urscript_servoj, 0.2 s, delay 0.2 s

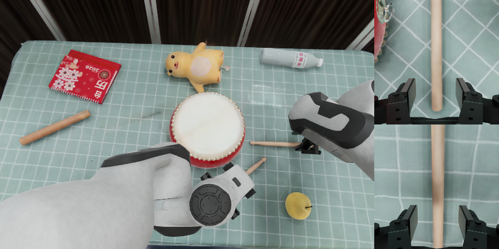R joints -2 22 -8 -128 20 146 15, 528 -335 63, -1 14 -99, -100 -5 0, 43. L joints -13 15 -24 -148 43 175 -76, 336 -98 72, 17 -18 -97, -74 -68 0, 43. Camera 247 1 847, 36 3 -93, 9 -100 1
servoj([-0.0400, 0.3867, -0.1404, -2.2317, 0.3506, 2.5565, 0.2573]) # right
rq_move(125) # right
servoj([-0.2289, 0.2639, -0.4254, -2.5878, 0.7525, 3.0509, -1.3342]) # left
rq_move(127) # left

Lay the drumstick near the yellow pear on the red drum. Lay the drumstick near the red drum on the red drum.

servoj([-0.0523, 0.4686, -0.1100, -2.2235, 0.3871, 2.6303, 0.2301]) # right
rq_move(124) # right
servoj([-0.4480, 0.4075, -0.1930, -2.4778, 0.9203, 3.1053, -1.4979]) # left
